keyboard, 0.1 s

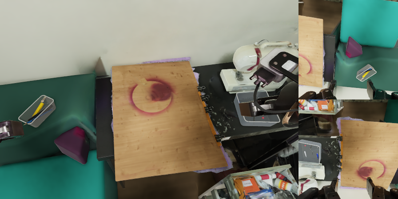R 248 358 236, -6 86 51, -98 3 -17, 56. L -301 357 159, -11 88 47, -96 2 -28, 58. Camera 785, 1 82 58, 100 -1 0

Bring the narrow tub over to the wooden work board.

R> d14 f21 w12 e1 x26 L> a10 f15 w18 q6 l2 x30
